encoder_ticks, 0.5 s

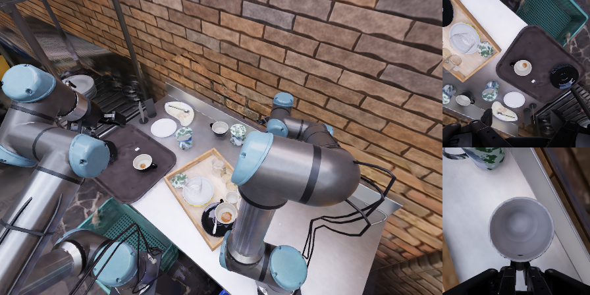R joints 73 -79 111 -118 -93 -220, 506 -291 109, -8 -3 -100, 39 -92 -1, 14. L joints 73 -127 112 -103 -83 -15, 370 317 432, 49 -2 -87, 1 100 -2, 88. Camera -129 -56 958, 62 1 -79, 2 -100 1
2877,1148,3317,702,991,-457,14,2878,604,3321,873,1105,1873,88

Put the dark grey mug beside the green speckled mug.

2936,1181,3293,702,1039,123,0,2878,604,3321,873,1105,1873,88
